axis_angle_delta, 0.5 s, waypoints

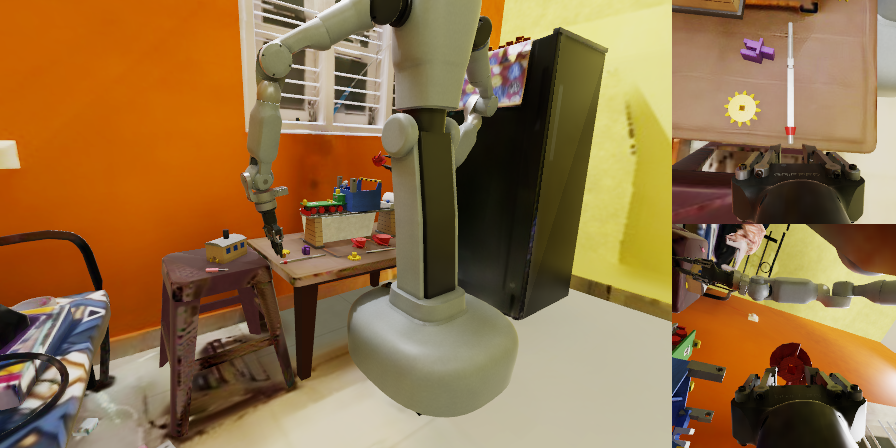R 220 -16 387, 29 93 23, -35 -11 93, 36. L 228 464 54, 0 -22 -98, -100 -8 2, 29. Camera -814 885 450, 81 -53 -25, -54 -84 1

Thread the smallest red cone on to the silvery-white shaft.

right position: 0.0 0.0 0.0; rotation: 0.97 0.20 0.17 0.2; gripper: 0.0
left position: 0.0 -0.3 -1.3; rotation: -0.03 -0.89 0.46 0.6; gripper: 2.8
